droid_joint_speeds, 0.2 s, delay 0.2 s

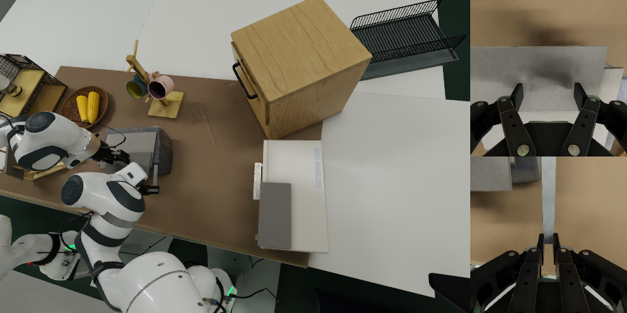R joints 79 -38 -36 -148 -33 120 55, 325 -136 157, 19 1 -98, 17 -99 2, 14. L joints -67 -3 24 -121 2 117 130, 413 54 145, 0 1 -100, -17 99 1, 70. Camera 255 -583 921, 30 20 -93, 20 -97 -15

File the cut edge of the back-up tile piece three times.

[0.00, -0.01, 0.06, -0.05, -0.03, 0.04, 0.09, 1.00, 0.00, 0.00, 0.00, -0.02, 0.00, 0.02, 0.00, 0.20]
